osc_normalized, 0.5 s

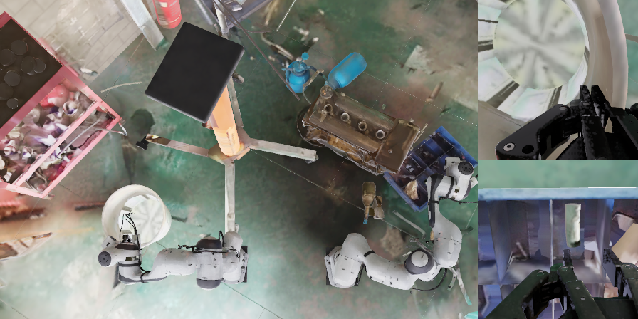R 411 -804 178, -1 0 -100, -65 76 1, 37. L 45 793 315, 20 -1 -98, -98 -8 -20, 8. Camera 1 7 2567, 21 10 -97, 2 -99 -10

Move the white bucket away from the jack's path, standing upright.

[0.000, 0.000, 0.000, 0.000, 0.000, 0.000, 0.16, -0.341, 0.280, -0.012, 0.001, 0.004, 0.173, 1.00]
